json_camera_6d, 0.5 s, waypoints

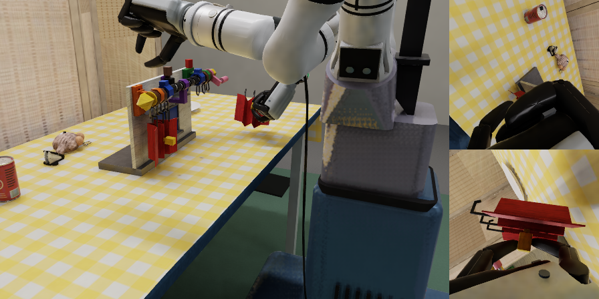R 85 -131 1173, -75 1 66, -14 98 -17, 15, tips -7 81 131, -5 120 138, -14 89 85, -32 88 81, -51 93 79. L -140 -159 671, -46 62 63, -49 -77 40, 26, tips 13 71 133, 16 120 140, 20 86 84, 37 87 77, 55 94 72. Camera 391, 0 -93 -35
{"right": {"position": [0.085, -0.131, 1.173], "rotation": [0.647, 0.217, 0.731, -0.138, 0.976, -0.168], "gripper": 0.015, "thumb": [-0.007, 0.081, 0.131], "index": [-0.005, 0.120, 0.138], "middle": [-0.014, 0.089, 0.085], "ring": [-0.032, 0.088, 0.081], "little": [-0.051, 0.093, 0.079]}, "left": {"position": [-0.140, -0.159, 0.671], "rotation": [-0.739, 0.123, -0.662, -0.491, -0.772, 0.404], "gripper": 0.026, "thumb": [0.013, 0.071, 0.133], "index": [0.016, 0.120, 0.140], "middle": [0.020, 0.086, 0.084], "ring": [0.037, 0.087, 0.077], "little": [0.055, 0.094, 0.072]}}

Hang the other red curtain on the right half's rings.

{"right": {"position": [0.041, -0.103, 1.120], "rotation": [0.246, -0.140, 0.959, 0.117, 0.987, 0.114], "gripper": 0.000, "thumb": [-0.007, 0.080, 0.131], "index": [-0.005, 0.120, 0.138], "middle": [-0.014, 0.089, 0.085], "ring": [-0.032, 0.088, 0.081], "little": [-0.051, 0.093, 0.079]}, "left": {"position": [-0.140, -0.158, 0.671], "rotation": [-0.739, 0.123, -0.662, -0.491, -0.772, 0.404], "gripper": 0.031, "thumb": [0.013, 0.072, 0.133], "index": [0.016, 0.120, 0.140], "middle": [0.020, 0.086, 0.084], "ring": [0.037, 0.087, 0.077], "little": [0.056, 0.094, 0.073]}}
